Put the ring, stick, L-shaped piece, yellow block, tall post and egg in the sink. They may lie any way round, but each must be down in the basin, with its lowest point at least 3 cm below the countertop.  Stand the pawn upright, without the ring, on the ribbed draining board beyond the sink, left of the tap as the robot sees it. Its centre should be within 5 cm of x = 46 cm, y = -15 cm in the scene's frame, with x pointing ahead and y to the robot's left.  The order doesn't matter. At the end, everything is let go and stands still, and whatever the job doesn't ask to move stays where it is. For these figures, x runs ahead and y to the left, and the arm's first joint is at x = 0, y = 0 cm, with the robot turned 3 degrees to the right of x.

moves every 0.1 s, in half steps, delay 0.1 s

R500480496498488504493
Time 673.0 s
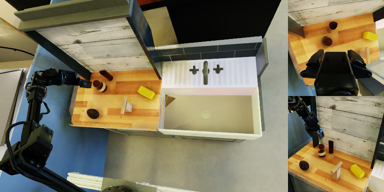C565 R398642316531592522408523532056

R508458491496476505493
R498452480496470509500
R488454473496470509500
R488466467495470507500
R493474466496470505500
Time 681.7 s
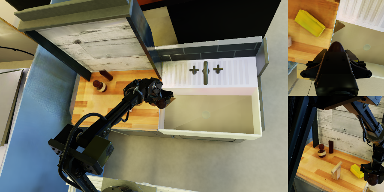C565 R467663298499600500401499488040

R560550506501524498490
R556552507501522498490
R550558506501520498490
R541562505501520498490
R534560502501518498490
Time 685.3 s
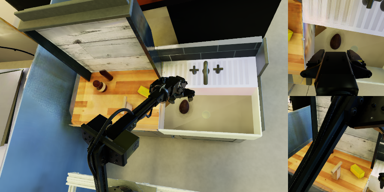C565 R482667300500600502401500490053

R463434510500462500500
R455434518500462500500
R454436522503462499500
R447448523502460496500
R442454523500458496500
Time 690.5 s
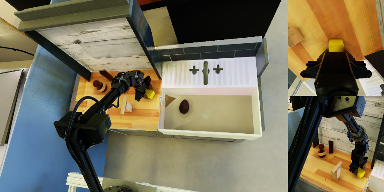C565 R449673311500600500449500414028

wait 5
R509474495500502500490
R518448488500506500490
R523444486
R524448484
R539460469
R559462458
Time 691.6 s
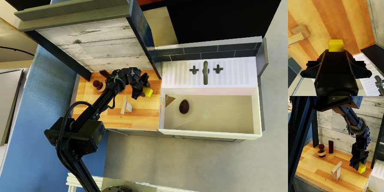C565 R449664310500600501450501413028

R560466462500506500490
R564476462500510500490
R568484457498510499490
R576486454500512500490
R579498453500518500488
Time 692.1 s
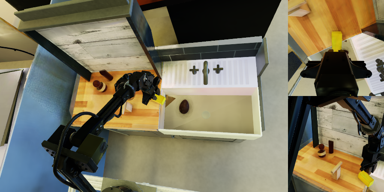C565 R462658302500600501449501414006

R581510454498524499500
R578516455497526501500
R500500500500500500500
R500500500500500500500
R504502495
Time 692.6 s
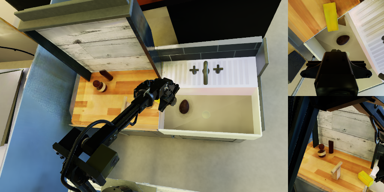C565 R474658295500600501438500421000

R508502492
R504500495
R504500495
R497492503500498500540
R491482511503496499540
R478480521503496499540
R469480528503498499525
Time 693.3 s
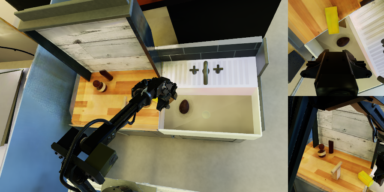C565 R473658296500600501439501420038

R454498530500492500511
R450514526499488502500
R465512516499492502500
R473518512498494499500
R475522513498494499500
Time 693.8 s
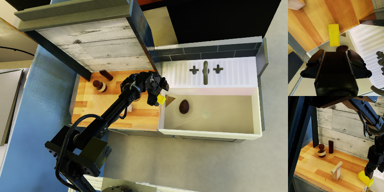C565 R465657301500600501444501417055

R475522513499494502500
R477518512500494500500
R485514509
R489514506
R491514505500496500500
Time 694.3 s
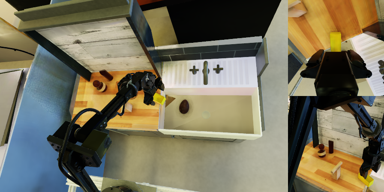C565 R461662303500600500447500415055

R494516504
R494516504
R496514505
R497508503
hold
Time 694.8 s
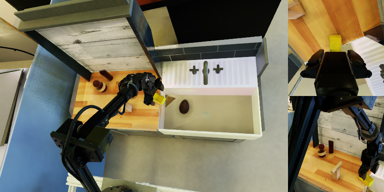C565 R460665304500600500448500415055

hold
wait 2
R497512503502498501500
R497522503
R496518498
R496516498
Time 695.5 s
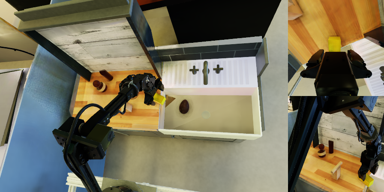C565 R459667305500600501448501414055

R496516500501500503500
R496516498
R497516497
R499516497
R499512497
